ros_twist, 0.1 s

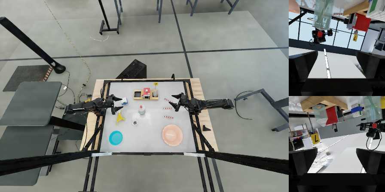R 70 -222 164, 42 89 -14, -87 45 23, 80. L 38 225 167, 19 -96 -19, 95 23 -22, 80. Camera -295 0 1026, 42 2 -91, 0 -100 -3

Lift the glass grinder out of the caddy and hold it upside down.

right_twist: {linear: {x: 0.056, y: 0.050, z: 0.121}, angular: {x: -0.20, y: -0.08, z: -0.11}}
right_gripper: {position: 0.080}
left_twist: {linear: {x: 0.000, y: 0.000, z: 0.000}, angular: {x: 0.00, y: 0.00, z: 0.00}}
left_gripper: {position: 0.080}
